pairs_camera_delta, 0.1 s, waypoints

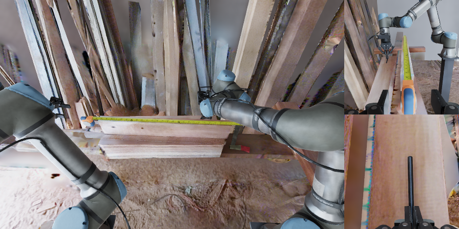R 179 28 1047, -27 67 69, 3 -71 70, 6. L -513 -16 861, 99 15 8, -6 76 -65, 58. Camera 994, 0 -65 -76

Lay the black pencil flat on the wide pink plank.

R: position x=+0 y=+4 z=+4 rotation rx=-0.1 ry=+0.1 rz=+0.0 grip=-6 | L: position x=+0 y=+0 z=+1 rotation rx=-0.1 ry=-0.1 rz=+0.2 grip=-1
